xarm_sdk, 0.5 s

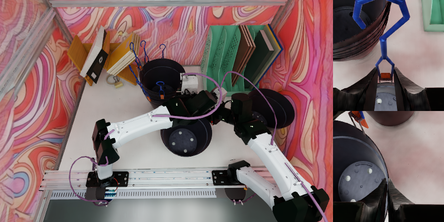R 257 -159 189, 62 63 -47, 63 -75 -18, 2. L 303 -73 247, 91 -3 -42, 0 -100 6, 23. Camera -111 15 849, 50 0 -86, -1 -100 -1
right.set_servo_cartesian([257.4, -159.3, 189.2, -159.4, -60.2, 22.0])
right.set_gripper_position(16)
left.set_servo_cartesian([303.0, -73.5, 246.9, 172.2, -64.7, 7.0])
left.set_gripper_position(210)

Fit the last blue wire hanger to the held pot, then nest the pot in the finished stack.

right.set_servo_cartesian([257.7, -159.7, 188.7, -159.4, -60.0, 21.8])
right.set_gripper_position(0)
left.set_servo_cartesian([297.5, -78.2, 215.0, 180.6, -63.2, -1.2])
left.set_gripper_position(0)
